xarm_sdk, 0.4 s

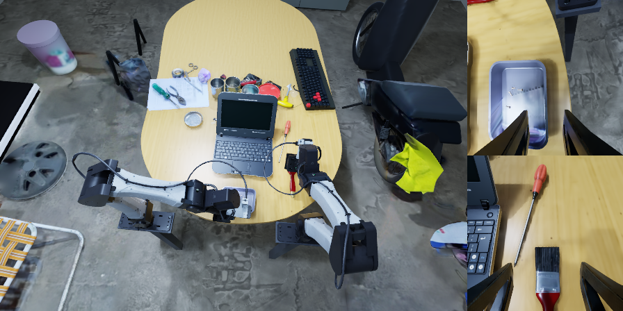R 291 -274 97, 73 1 -68, 1 -100 -1, 65. L 46 -36 110, 16 -50 -85, -98 2 -20, 34. Camera -198 -31 987, 47 2 -88, 8 -100 2
right.set_servo_cartesian([291.4, -273.9, 97.4, -179.0, -46.8, -0.2])
right.set_gripper_position(562)
left.set_servo_cartesian([46.1, -35.7, 109.5, -166.7, -29.3, -97.9])
left.set_gripper_position(293)

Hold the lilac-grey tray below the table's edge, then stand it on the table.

right.set_servo_cartesian([289.3, -275.8, 101.0, -179.8, -46.3, 0.4])
right.set_gripper_position(570)
left.set_servo_cartesian([46.2, -29.8, 112.3, -166.2, -28.3, -96.6])
left.set_gripper_position(294)
